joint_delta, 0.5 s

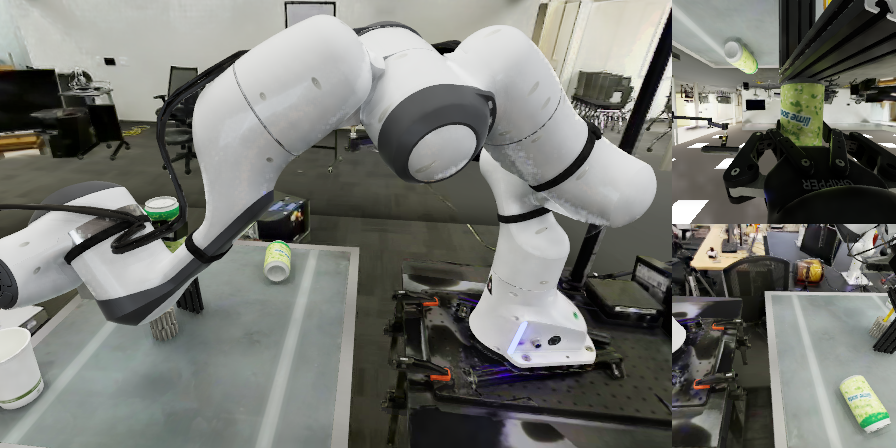R joints 38 53 -27 -76 -47 94 123, 686 -15 229, 0 -95 -30, 100 0 1, 67. Camera 287 593 573, 9 -88 -47, -99 -11 1

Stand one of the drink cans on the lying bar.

R497504503504500498497521
